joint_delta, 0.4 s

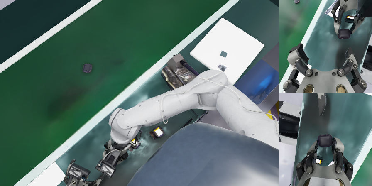R joints -28 -66 4 -91 -40 -37 50, 304 59 53, -15 48 -86, 96 29 -1, 47. L joints 31 -21 10 -108 50 -5 6, 340 152 84, 40 -71 -57, -91 -40 -14, 121. Camera 189 18 1017, 25 -23 -94, -68 -73 0

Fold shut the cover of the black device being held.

R509653538350559574540490 L486552496463501480501499
